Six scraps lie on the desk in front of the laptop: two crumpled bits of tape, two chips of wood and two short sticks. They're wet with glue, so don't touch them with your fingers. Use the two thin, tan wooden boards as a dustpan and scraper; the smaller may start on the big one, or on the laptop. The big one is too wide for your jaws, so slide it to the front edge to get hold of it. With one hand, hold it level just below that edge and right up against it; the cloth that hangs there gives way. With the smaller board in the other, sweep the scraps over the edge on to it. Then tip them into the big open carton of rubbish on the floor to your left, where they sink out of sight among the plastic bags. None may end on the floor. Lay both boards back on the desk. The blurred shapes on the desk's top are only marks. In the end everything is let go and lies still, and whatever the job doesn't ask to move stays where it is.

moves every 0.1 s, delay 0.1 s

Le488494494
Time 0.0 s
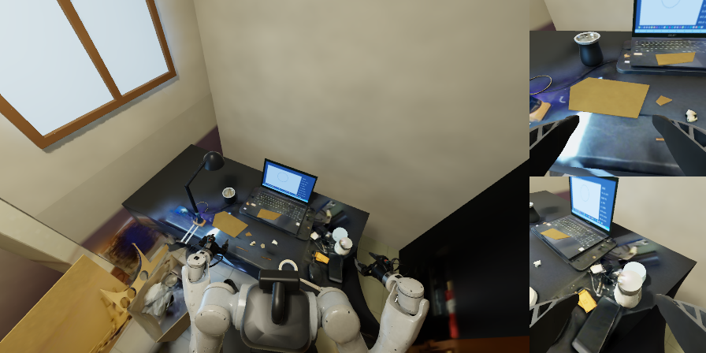C550 R618750334477560577596500528083e594750229 L441779371526557578594503466083e442768248

Le475487489
L500502499e470483488
L500502499e471482489
L500502499e471481490
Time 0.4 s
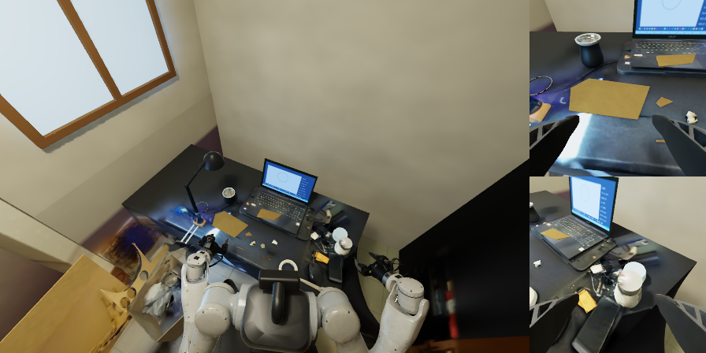C550 R618750334477560577596500528083e594750229 L441778371526557578594503466083e434763246

L500502498e471479491
L500503498e466474492
L500503498e464471494
L500503499e468473496
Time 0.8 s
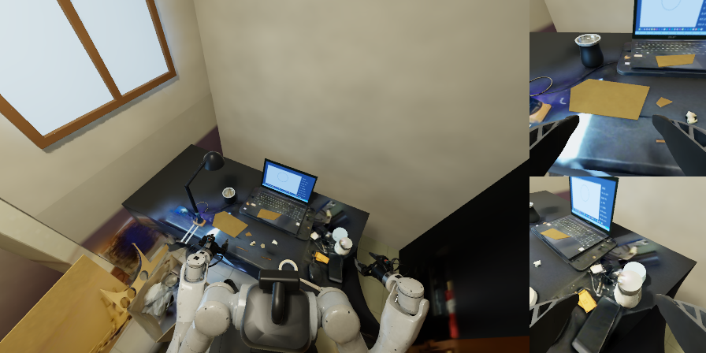C550 R618750334477560577596500528083e594750229 L441778371527556578594503466083e425757243

L500502499
hold
hold
hold
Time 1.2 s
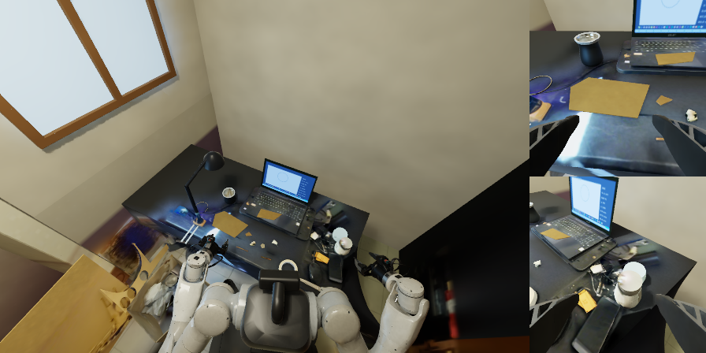C550 R618750334477560577596500528083e594750229 L441779371526557578594503466083e419752243

L501503506498501500500
L502506511497501501500
L503511525493503503494
L506516536490505504494
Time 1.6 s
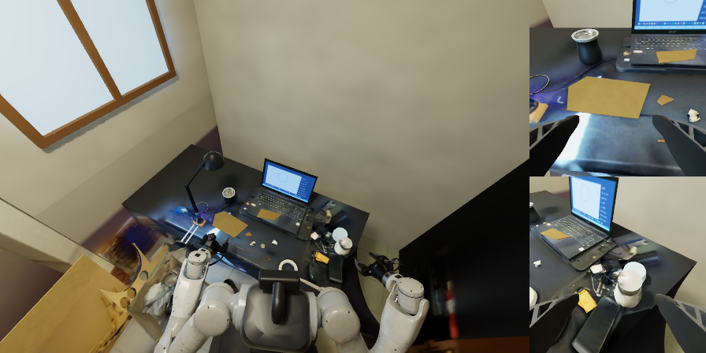C550 R618750334477560577596500528083e594750229 L442781374527561575593503464082e415752250

L505518548488506505490e464493577
L505522553486506505493e468485585
L501523555485506507489
L502523555485506507493
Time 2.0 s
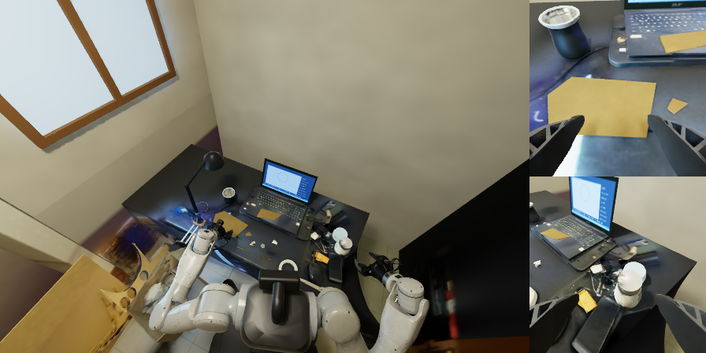C550 R618750334477560577596500528083e594750229 L447790392529575559589502454070e405750280

L501520550487505506491
L495518545488504506494
L495513531491502504495
L493506521495500503500
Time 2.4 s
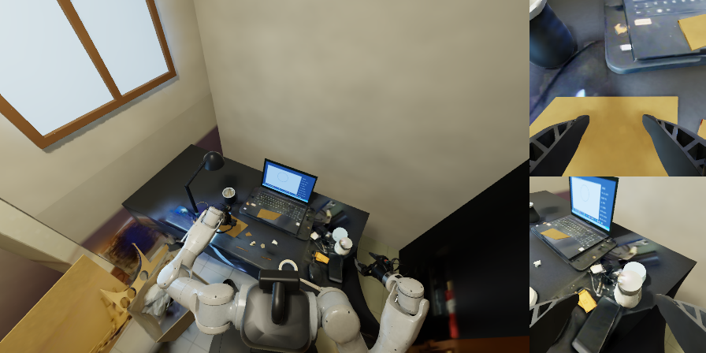C550 R618750334477560577596500528083e594750229 L451798411527586542584500446060e407740309

L493504508
L494502502
L495501500
L495501500
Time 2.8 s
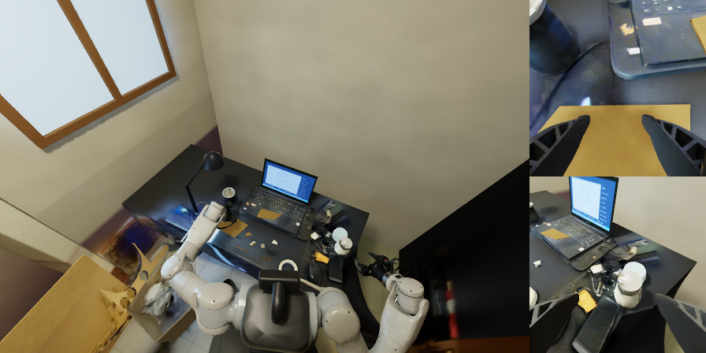C550 R618750334477560577596500528083e594750229 L451799414526588539584500445059e409738315

L495501500
L496500500
L498500500
hold
hold
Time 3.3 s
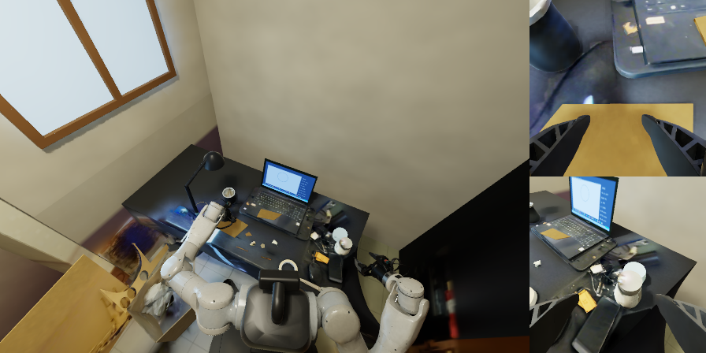C550 R618750334477560577596500528083e594750229 L450799414525588539584500446059e409737316

L502502503
L504504507498500501500
L510509517496500502500
L512511525495499503500
L511513521496500502500
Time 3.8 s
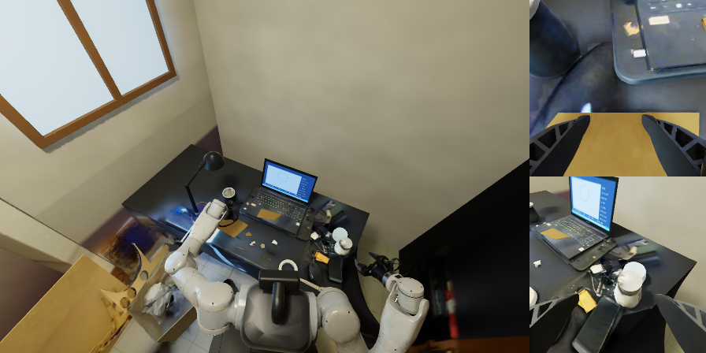C550 R618750334477560577596500528083e594750229 L453802419524590536584500446059e413736321

L506513516497499502500
L501514508
L502513503
L497511499
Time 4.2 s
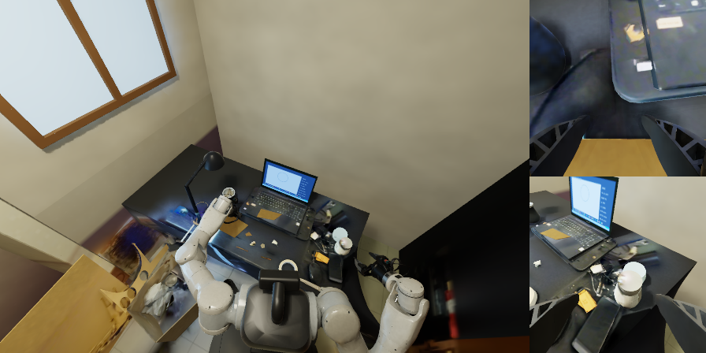C550 R618750334477560577596500528083e594750229 L456807424521592533584500446059e420735328

L500510496e497496501
L498506493e493494497
L494504490
L491504482499499501500
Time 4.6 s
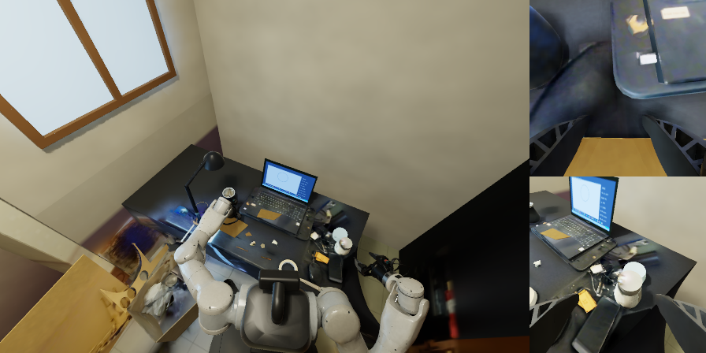C550 R618750334477560577596500528083e594750229 L455809423522592534585500447059e419735327

L489504476
L486504471
L485504468499499500500
L484504466e475489474
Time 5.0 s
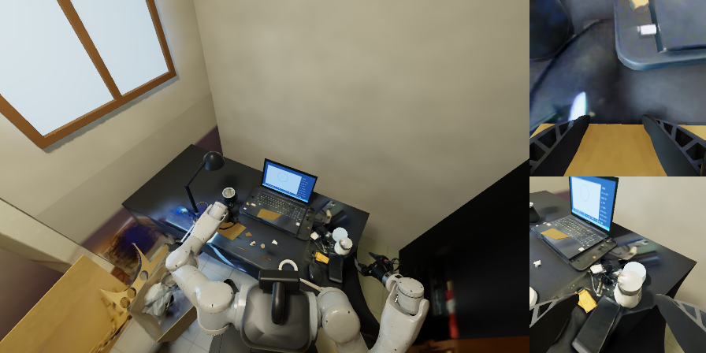C550 R618750334477560577596500528083e594750229 L449809415521592534585500448059e411734320

L485504465e475485475
L484504464
L486504464
L486504465499498500500
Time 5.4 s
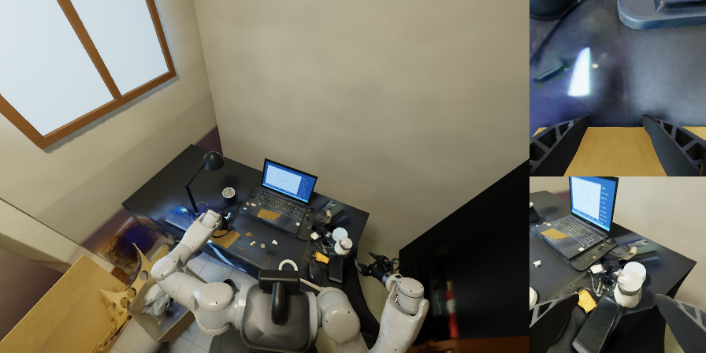C550 R618750334477560577596500528083e594750229 L442809402521592535586500449059e401730310

L487504466499495501500
L492504474499497501500
L496504481498499500500
L498504489
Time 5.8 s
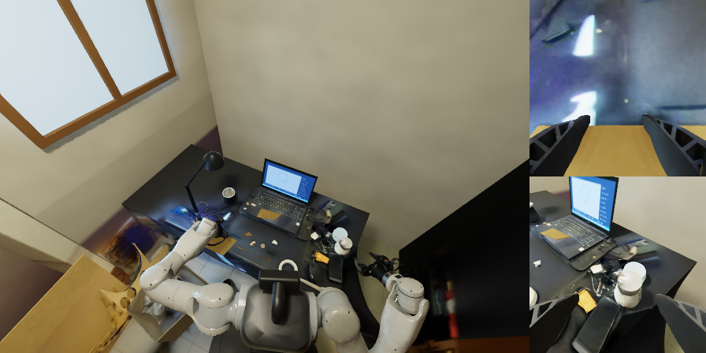C550 R618750334477560577596500528083e594750229 L437809392519592536588500453059e396726301

L499504494e498495500
L500504496e499495501
L500504497
L500504497
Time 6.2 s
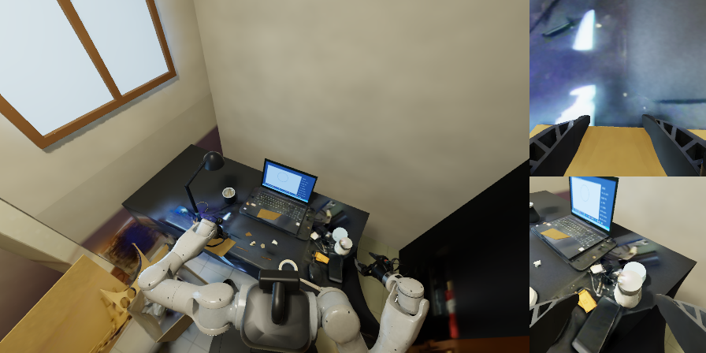C550 R618750334477560577596500528083e594750229 L436809391519592535588500453059e395724300

L500504496
L500504496
L500504496
R494502503500498500500 L500497497503500500500
R488503506500496500500 L500490498507500499500
R472506513499491499500e510491499 L500485496510502499495
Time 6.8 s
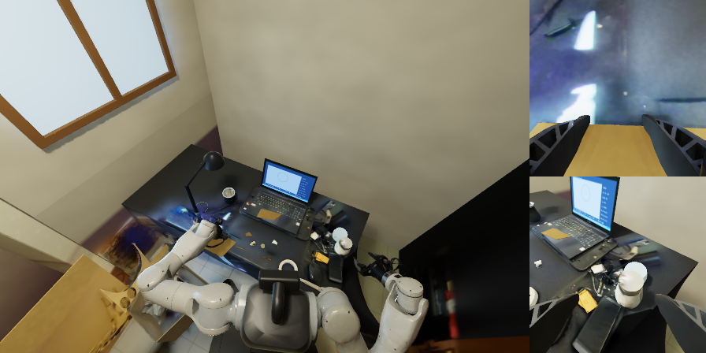C550 R616751335476560576596501529083e595749229 L436808390519590538589501454059e394723298

R460509519499486499500e516488502 L500484494511504500495
R447515523498481499500 L496488487516511506494
R440517527498480499500 L495491482521517512500
R435516529498478499500 L494495473522520514495
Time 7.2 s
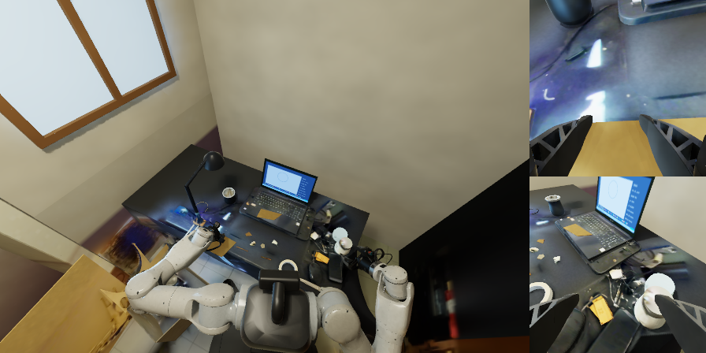C550 R600755343462562569588500548083e601746233 L434802388520581556583517446052e390714290

R435516529498478499500 L494494471524521514500
R440518533499478499500 L491496469524521515495
R443520536499477499500e538479559 L493497469524522515500
R450522542497484498500e534476567 L492499472523521514495
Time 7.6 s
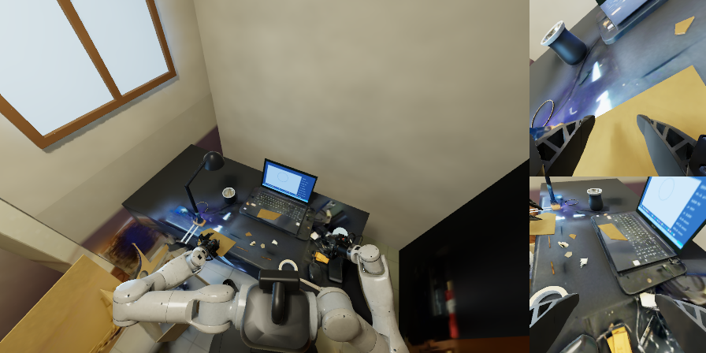C550 R575762358444563554569499572083e614744249 L430798379526559576557555438047e389703281

R458526547496492496500 L490502475522519513500
R462526551497494495500 L490504480517513511500
R464525553497494495500 L491506484512507508500
R460524554498492496500 L491509480518506511494
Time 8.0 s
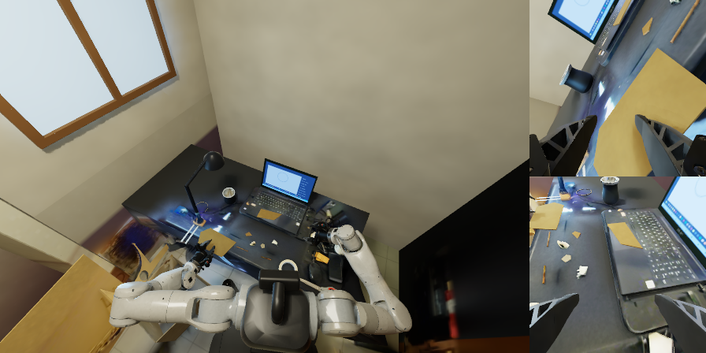C550 R560773377441569543559500581083e621740276 L426797370537540584532580448043e389704281

R454523551499490498500 L488515472524506515494
R451523546499488498500 L487524467526505516493
R450523542499487499500 L486525470527505517500
R449523541500487499500 L491523480519504513500
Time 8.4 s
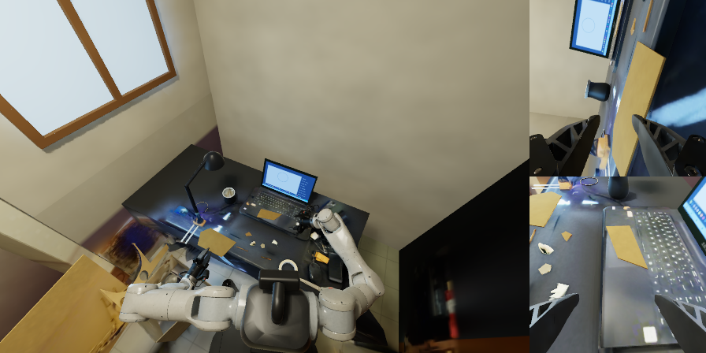C550 R542783397438571532546500589083e608745304 L422802360539513591512597481036e390717284

R450524540499488498500 L493517490512503509500
R455521535499489498500 L498510502508501506500e509525495
R462518531500491499500 L502510507505500504500e508521494
R476513522499495499500 L500506505503499502500
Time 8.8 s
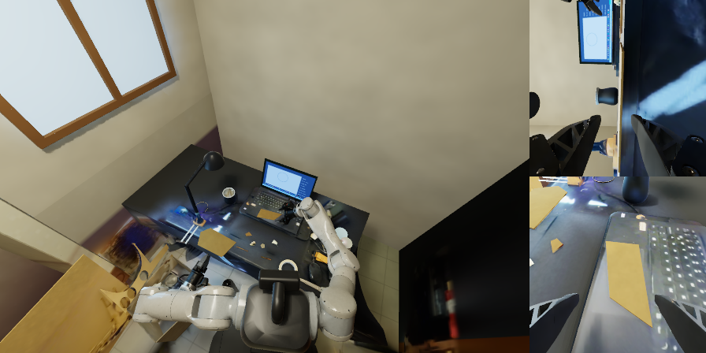C550 R522792412434572520529500596083e590743324 L421808357541501591501600498035e394731284

R486509513499497499500 L500503501
R496504507
R499502502
hold
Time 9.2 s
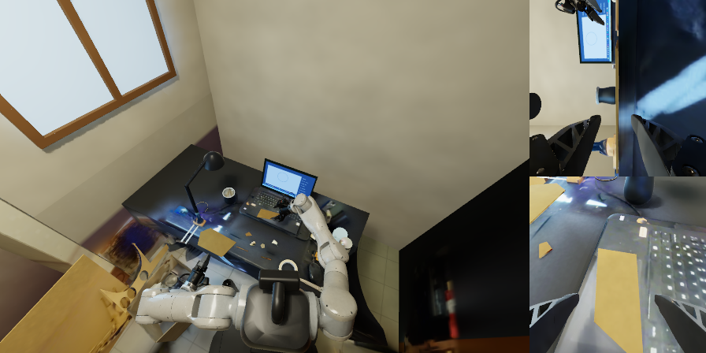C550 R517795417434573517525500597083e580740331 L421809358541500591500600500035e395734283

hold
hold
R502505500
R505511499
R504514498
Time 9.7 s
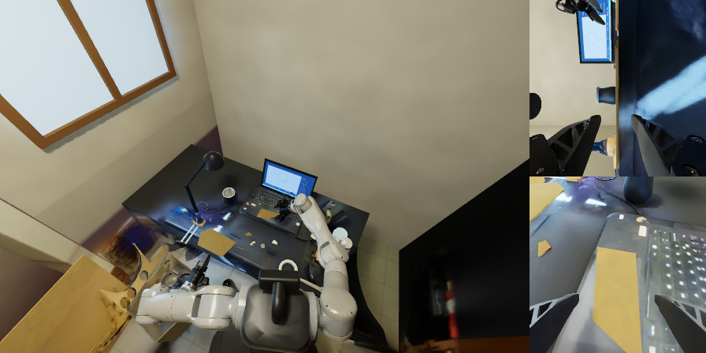C550 R517796417433573517525500597083e580740331 L421809358541500591500600500035e395734283

R502515498
R500511499
R500509500
R500507500
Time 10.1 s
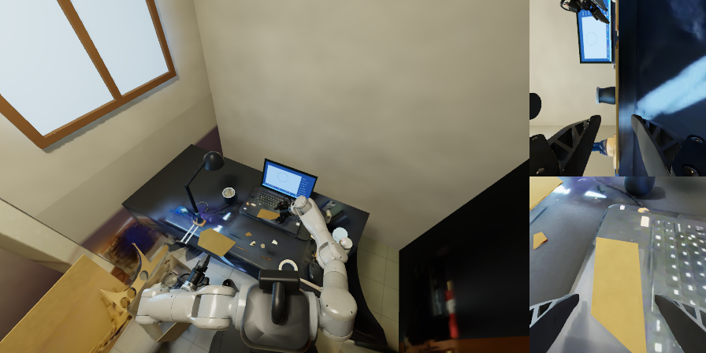C550 R518800417434573517525500597083e579741331 L421809358541500591500600500035e395734283

R500506500
R501506500
R501506499
R500504499
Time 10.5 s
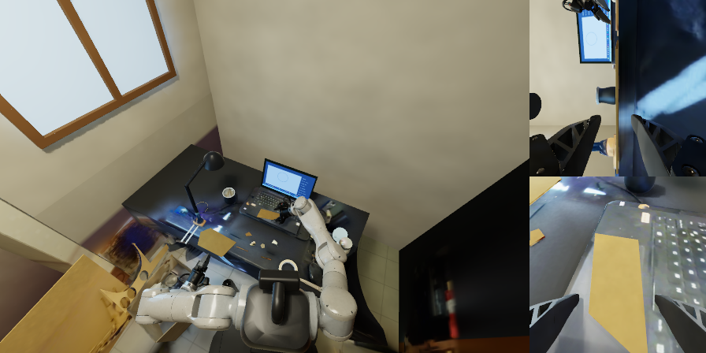C550 R518802417434573517525500597083e578741331 L421809358541500591500600500035e395734283

R500503499
R500503499
R501503499
R501503499
R501503499
R501503499
R501503499
R501501499499500499479 L501500505500500500495
R501500499499500499479 L502500509500500500495
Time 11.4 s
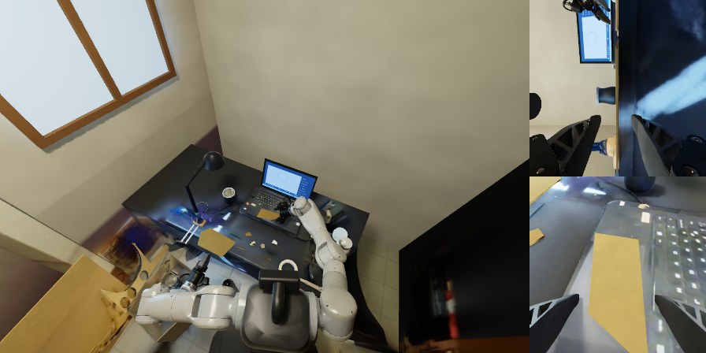C550 R518802417433573517525500597079e578741331 L421809358541500591500600500034e395734284

R501500500500500500468 L503499518500500499488
R501500500500500500478 L504499524500500499490
R501500500500500500486 L503498522501500500490
R501500500500501500486 L502499516501500500495
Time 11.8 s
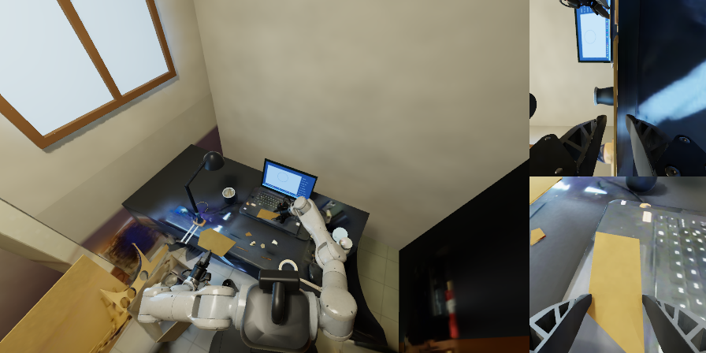C550 R518802417434573517524500597056e578741331 L423809365541500591500600500021e396735285

R502493498500501500486 L500500508500500500481
R502486495 L500499503500500500483
R504480487501501501490 L499499501500500501494e500501495
R506479478501503501490 Le500501494
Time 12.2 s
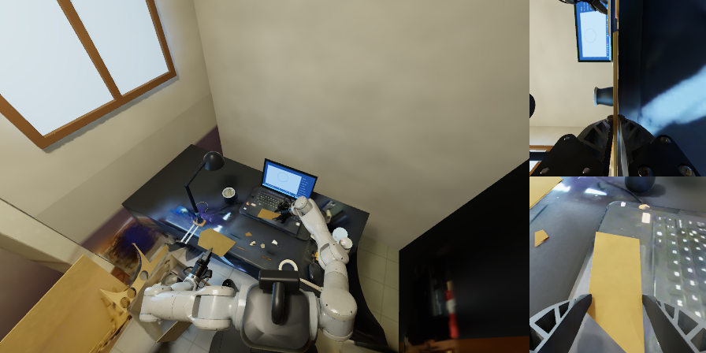C550 R519799415434573517526500597056e582742328 L424809368541500591500600500002e396736286

R514488461500508500490
R517495447500512501490
R519503441500511501490
R516505443501509501490
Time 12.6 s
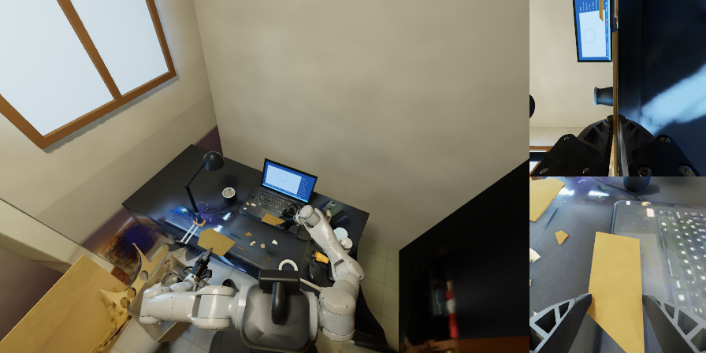C550 R526796400438574526539500592056e597750313 L423809368541500591500600500002e396736284

R511506460501505500490
R506507474
R502502490
R501500497
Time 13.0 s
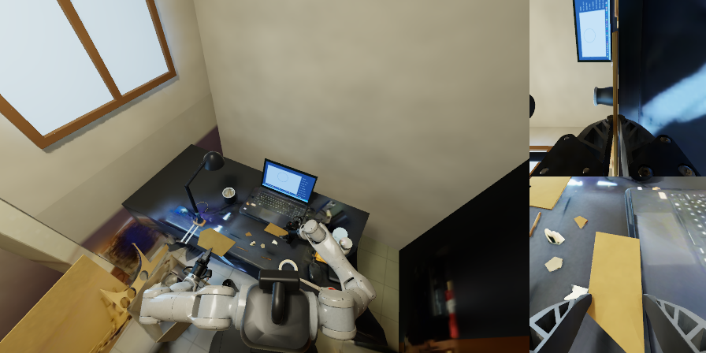C550 R529799385440573531545500589056e605754297 L423809368541500591500600500003e396736284

R500498500
hold
R499498500
R499498500
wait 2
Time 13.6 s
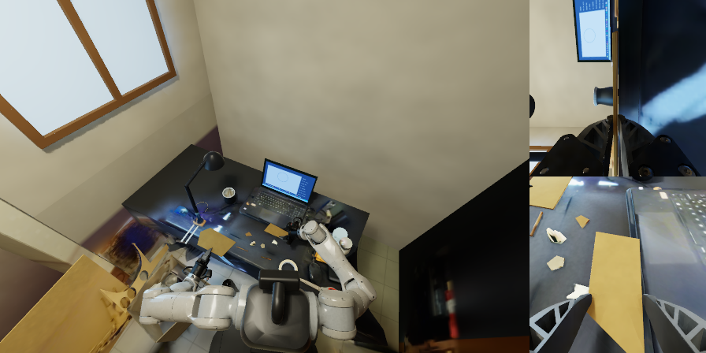C550 R529798385439573531545500589056e605754297 L423809368541500591500600500003e396736284

hold
L498497494
L495494488
L489496471500498500498
L486499457500496500498
L487503450499495500498
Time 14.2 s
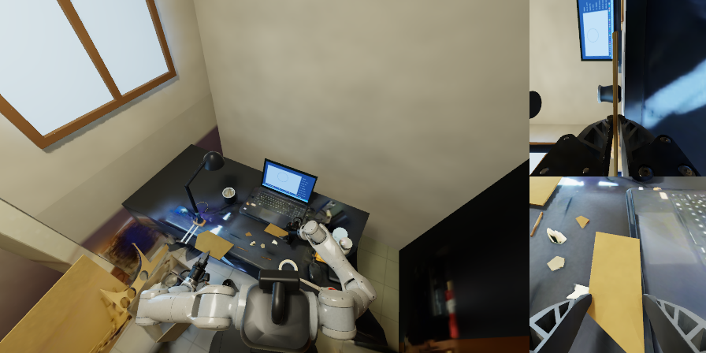C550 R529798385439573531545500589056e605754296 L420807360539499592500600501003e395733282

L487502452499495500498
L501505462499496500498
L512506471e503505484
L533508479e506511482
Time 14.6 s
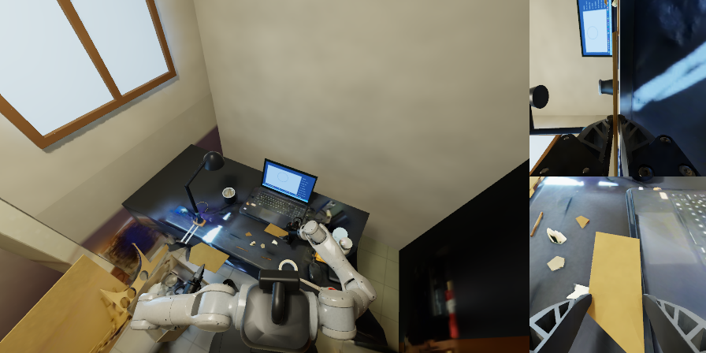C550 R529798385439573531545500589056e605754296 L418809343534500594500600500003e394732278

L545511481
L556507481
L558504479
L560502477
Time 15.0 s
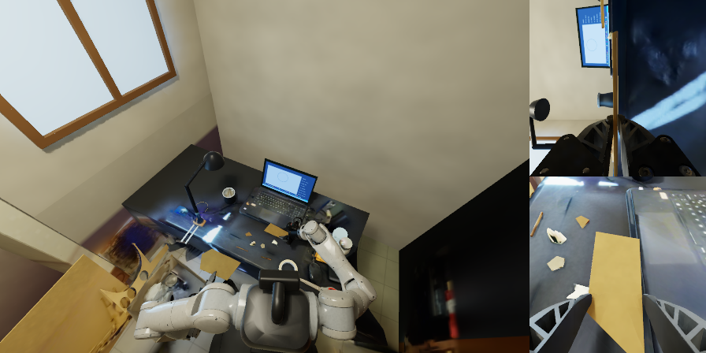C550 R529798385439573531545500589056e605754296 L436812334533500594499600500003e397738271

L560500477e515517477
L557499478e517517473
L553499479
L542499485
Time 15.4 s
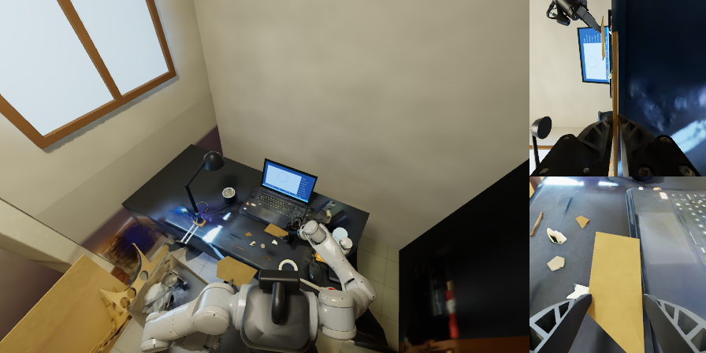C550 R529798385439573531545500589056e605754296 L460812324533500594500600500003e402744264

L532500489
L519501495
L514500499e508505489
L509500503e506503490
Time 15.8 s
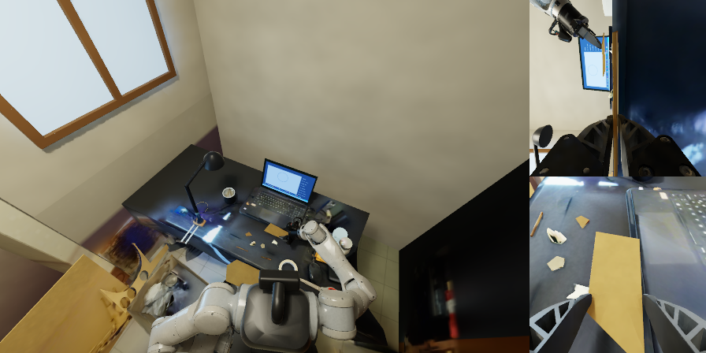C550 R529798385439573531545500589056e605754296 L472812320533500594500600500003e407749260

L506500504
L503500503
L501499502
L501499502
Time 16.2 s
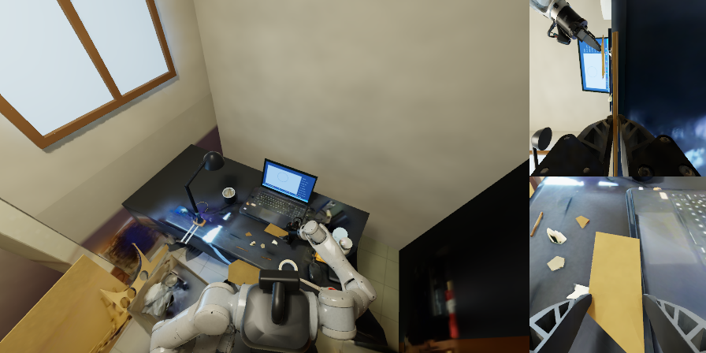C550 R529798385439573531545500589056e605754296 L474812321533501594500600499002e408750258

L501499502
L501499502
L501499502
L501499502
L501499502
R505502500500499500490 L501499502
R511504499500497500490 L501499502
R512509499503498498490 L501499502
R508511499507499497490 L501499502
R502515497513498494490 L501499502
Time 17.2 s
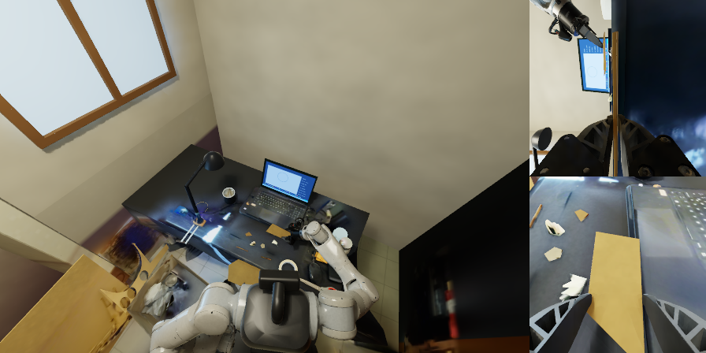C550 R533800385440573532543496590056e607753295 L474812321533501594500600499002e408750258

R501518497518499492490 L501499502
R497515494511499495490 L501499502
R497512493503499498490 L501499502
R499510497 L501499502
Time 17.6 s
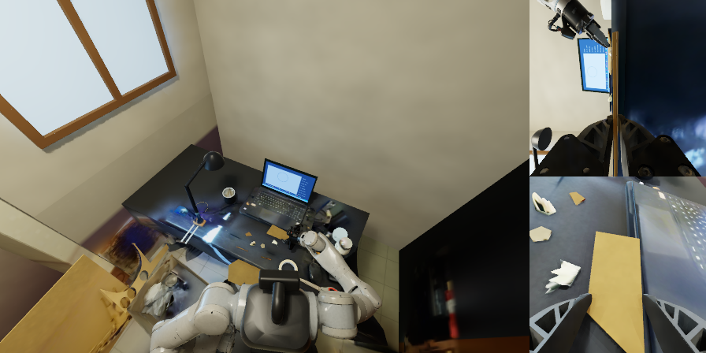C550 R533805384446571545541476588056e608755289 L474812321533501594500600499002e408750258

R499508499 L501499502
R500505499 L501499502
R500503499 L501499502
L501499502
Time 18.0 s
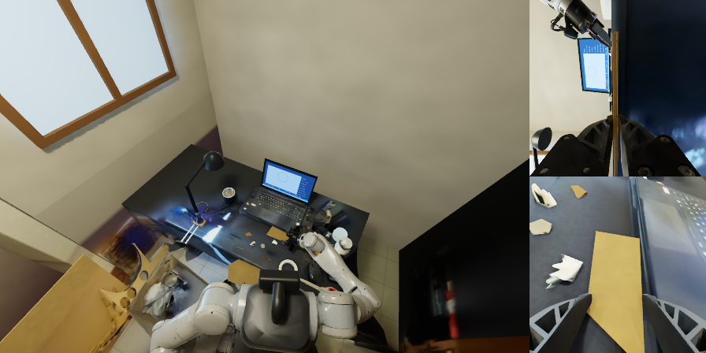C550 R533807384446571545541475588056e608755288 L474812321533501594500600499002e408750258

L501499502
L501499502
hold
L501499502
L501499502
R500502500 L501499502
R500503500
R500500500 L501499502
L501499502
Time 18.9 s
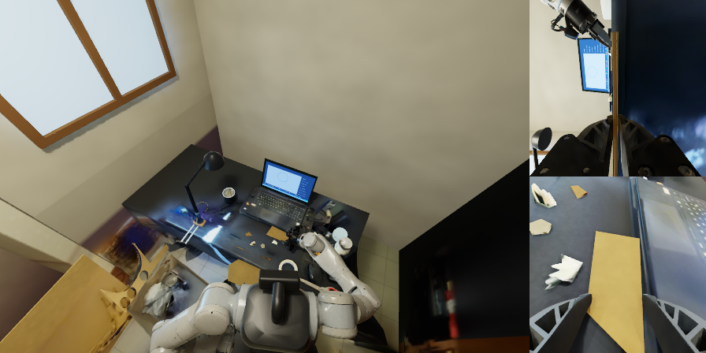C550 R533807384446571545540475588056e607755288 L474812321533501594500600499002e408750258

hold
hold
hold
R499501497
R499502494
